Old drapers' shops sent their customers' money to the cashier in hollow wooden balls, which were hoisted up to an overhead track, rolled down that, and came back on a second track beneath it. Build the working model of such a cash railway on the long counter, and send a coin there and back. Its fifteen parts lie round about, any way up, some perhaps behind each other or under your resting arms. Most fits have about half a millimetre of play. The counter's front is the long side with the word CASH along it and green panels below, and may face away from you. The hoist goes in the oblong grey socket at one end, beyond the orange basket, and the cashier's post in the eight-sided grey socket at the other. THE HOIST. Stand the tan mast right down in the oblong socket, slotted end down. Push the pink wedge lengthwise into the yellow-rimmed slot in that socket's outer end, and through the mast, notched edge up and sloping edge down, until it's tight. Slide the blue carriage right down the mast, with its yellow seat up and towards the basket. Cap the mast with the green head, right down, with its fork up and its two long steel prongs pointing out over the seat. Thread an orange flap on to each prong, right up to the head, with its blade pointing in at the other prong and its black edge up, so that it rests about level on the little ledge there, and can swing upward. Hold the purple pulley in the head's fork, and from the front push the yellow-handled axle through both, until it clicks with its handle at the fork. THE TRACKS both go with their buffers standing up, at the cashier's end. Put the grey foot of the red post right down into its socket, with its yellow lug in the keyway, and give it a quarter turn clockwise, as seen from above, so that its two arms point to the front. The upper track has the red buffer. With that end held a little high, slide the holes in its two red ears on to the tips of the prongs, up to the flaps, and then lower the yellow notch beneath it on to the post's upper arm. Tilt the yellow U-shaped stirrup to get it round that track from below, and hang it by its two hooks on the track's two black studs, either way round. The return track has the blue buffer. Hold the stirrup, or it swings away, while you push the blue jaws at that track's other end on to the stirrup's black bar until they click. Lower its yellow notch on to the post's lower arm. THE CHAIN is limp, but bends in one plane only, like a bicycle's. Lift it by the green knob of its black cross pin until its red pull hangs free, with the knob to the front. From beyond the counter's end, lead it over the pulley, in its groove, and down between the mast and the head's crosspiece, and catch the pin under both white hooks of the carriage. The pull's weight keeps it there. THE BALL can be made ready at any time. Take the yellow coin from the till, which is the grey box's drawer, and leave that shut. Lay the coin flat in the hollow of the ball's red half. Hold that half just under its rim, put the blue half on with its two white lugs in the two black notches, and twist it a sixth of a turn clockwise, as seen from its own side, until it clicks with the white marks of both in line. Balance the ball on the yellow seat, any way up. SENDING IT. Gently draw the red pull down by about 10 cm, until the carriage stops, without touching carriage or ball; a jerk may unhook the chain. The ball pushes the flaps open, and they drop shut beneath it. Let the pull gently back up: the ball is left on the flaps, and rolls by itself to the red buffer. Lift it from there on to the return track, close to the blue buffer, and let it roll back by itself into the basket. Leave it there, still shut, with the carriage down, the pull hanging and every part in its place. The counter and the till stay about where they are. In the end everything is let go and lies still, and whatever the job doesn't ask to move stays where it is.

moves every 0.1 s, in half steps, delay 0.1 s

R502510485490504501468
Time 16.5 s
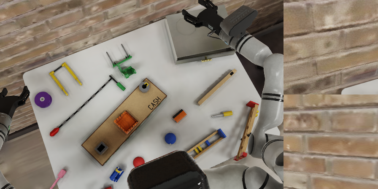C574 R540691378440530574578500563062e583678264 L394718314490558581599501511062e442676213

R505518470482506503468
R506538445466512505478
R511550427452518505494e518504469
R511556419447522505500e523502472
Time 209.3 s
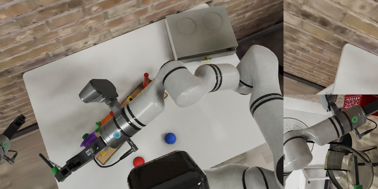C574 R457656244426539446526592530013e564647303 L407705285491582557572466560020e405622188

R519502503499498497490
R516500501
R514500500
R514502500
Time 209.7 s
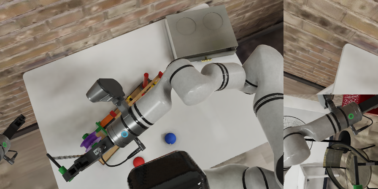C574 R461656244427540445527592530013e567648303 L407705285491582557572466560020e405622188

R516502501
R512500500
R504500500
hold
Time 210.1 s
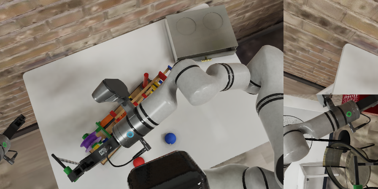C574 R463657244427540445527591530013e569648303 L407705285491582557572466560020e405622188

hold
hold
hold
hold
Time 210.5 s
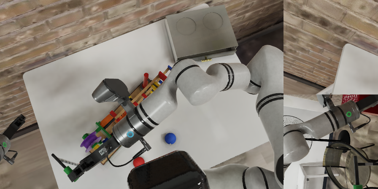C574 R463657244427540445527591530013e569647304 L407705285491582557572466560020e405622188

R514500509505500496490
R530500517510500492490
R530500524513500491490
R524500525514500490490
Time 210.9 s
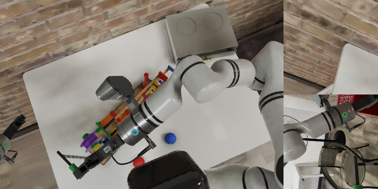C574 R467656247428545446531589533013e571644305 L407705285491582557572466560020e405622188

R522500526515500488490
R522500526515500488490
R527504532516500486490
R533508538519500486490
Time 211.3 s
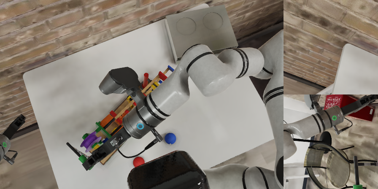C574 R472657252433555451538583541013e571635309 L407705285491582557572466560020e405622188

R536512544520500484490
R539516546521500482490
R538522545522500481490
R536528544522500481490
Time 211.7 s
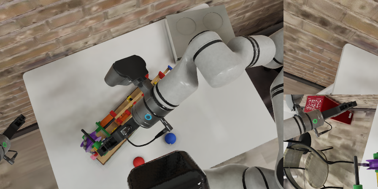C574 R479660260440569460547571552013e573626311 L407705285491582557572466560020e405622188

R534538540523500482490e489474502
R531544536525498480490e483480501
R527550529518498483490
R521554523512500489490
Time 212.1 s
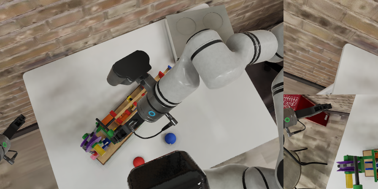C574 R486667268450582471556556562013e571621311 L407705285491582557572466560020e405622188

R515560517506500494490
R510562511
R502562501
R496562495
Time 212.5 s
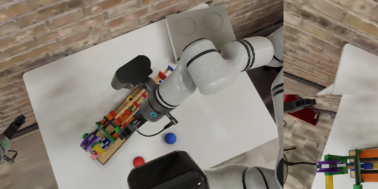C574 R489681271454585475558551564013e573627310 L407705285491582557572466560020e405622188

R486558484
R482556477
R476544471
R474536470
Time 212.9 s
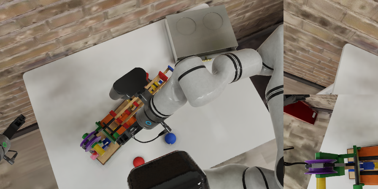C574 R486691268454585475558551564013e571634309 L407705285491582557572466560020e405622188

R478532474
R482532479
R491534487
R497538493
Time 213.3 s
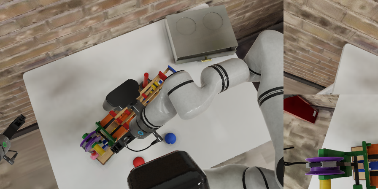C574 R482697263453585474558551564013e567638307 L407705285491582557572466560020e405622188

R499542497e506534487
R499540497
R501540498
R503540499
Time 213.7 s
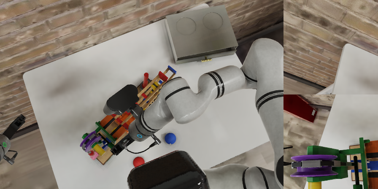C574 R481705263453585474558551564013e567644305 L407705285491582557572466560020e405622188

R502542501
R503540502
R503524499
R503522499
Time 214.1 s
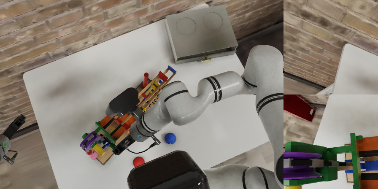C574 R482712263454585474558551564013e569648303 L407705285491582557572466560020e405622188

R502524501
R505526503
R502516501
R502514501
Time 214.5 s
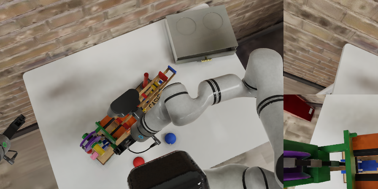C574 R482716264454585474558551564013e570650302 L407705285491582557572466560020e405622188

R502514501
R503518502
R503518502
R504518500
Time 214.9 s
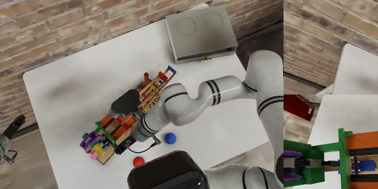C574 R482719264453585474558551564013e571651301 L407705285491582557572466560020e405622188

R503512499
R501506498
hold
hold
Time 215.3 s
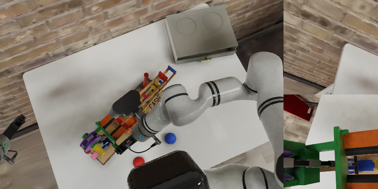C574 R483720264453585474558551564013e572652301 L407705285491582557572466560020e405622188

hold
hold
hold
hold
hold
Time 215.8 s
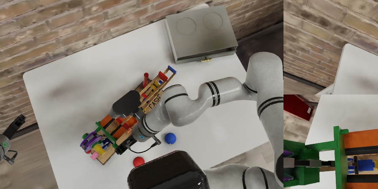C574 R483721264454585474558551564013e572652301 L407705285491582557572466560020e405622188

hold
R500514500
R500530500502500501490
R501536498
R501532498501502503490
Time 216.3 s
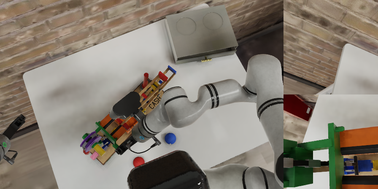C574 R483725264453585475557551564013e572654300 L407705285491582557572466560020e405622188

R499530497
R499530494
R492516490
R490504486
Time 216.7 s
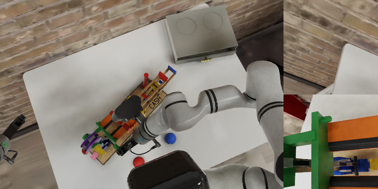C574 R482731264452585476557551564013e573657297 L407705285491582557572466560020e405622188

R490496486
R491496487
R495496492
R498492496
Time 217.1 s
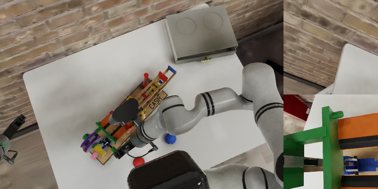C574 R480730261452584476557551564013e571658297 L407705285491582557572466560020e405622188

R500490500
R499486502
R499486502
R499490502
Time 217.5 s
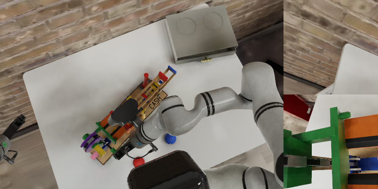C574 R480729261452584475557551564013e571658297 L407705285491582557572466560020e405622188

R499496502
hold
hold
hold
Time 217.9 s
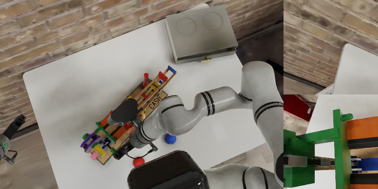C574 R480728261452584475557551564013e570657297 L407705285491582557572466560020e405622188

R499498502502502501514
R500498500502502501514
R502500501500500500512
hold
hold
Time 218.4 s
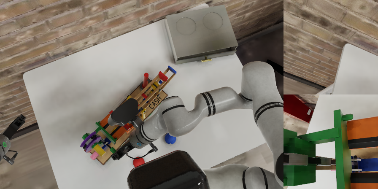C574 R480728261452584476558551564025e571658297 L407705285491582557572466560020e405622188

hold
hold
R507486504
R516474508
R526462512498502499531
